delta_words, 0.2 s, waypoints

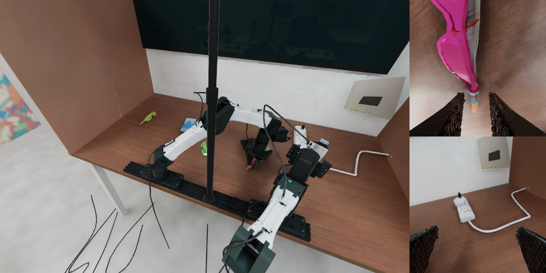R 426 497 499, 66 11 75, 74 12 -67, 91. L 236 654 584, -16 98 -12, 60 0 -80, 32. Camera 675, 0 63 77, 100 0 0

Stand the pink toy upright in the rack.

R right 0 tipaway 0 L left 4 down 3 away 2 tipleft 1 close 1
